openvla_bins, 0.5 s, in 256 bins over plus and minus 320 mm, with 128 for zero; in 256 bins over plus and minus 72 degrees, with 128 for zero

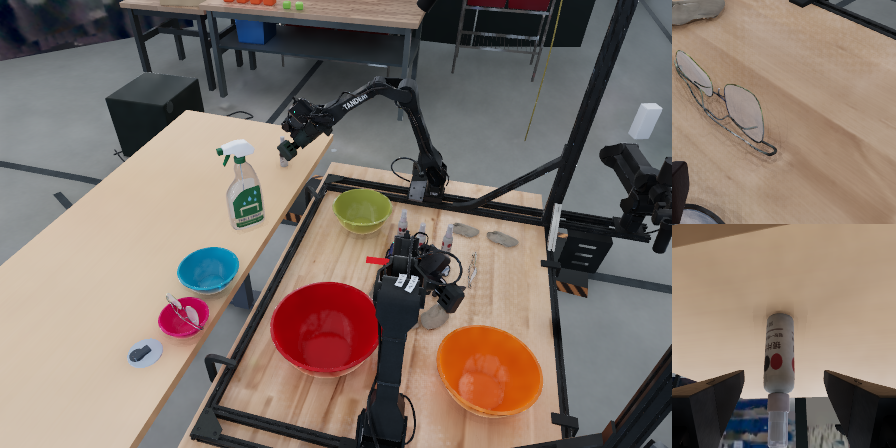R -168 -257 1670, -61 33 72, -49 56 -67, 66. L 288 137 1198, 80 3 60, 48 56 -67, 79. Camera 981, 0 -77 -64

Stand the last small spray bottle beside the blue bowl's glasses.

124 130 132 128 128 128 212 128 128 128 128 128 128 254
